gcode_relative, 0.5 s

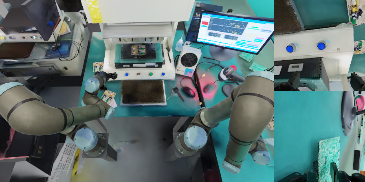R 111 -738 73, 72 -43 -54, 47 -28 84, 24. L 480 220 183, 75 -14 -64, 18 98 0, 88. Camera -185 1 1090, 49 2 -87, -1 -100 -2

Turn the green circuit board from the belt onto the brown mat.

T1 G91 G1 X9.0 Y-5.2 Z18.7 A0.3 B0.1 C0.3 S0.9
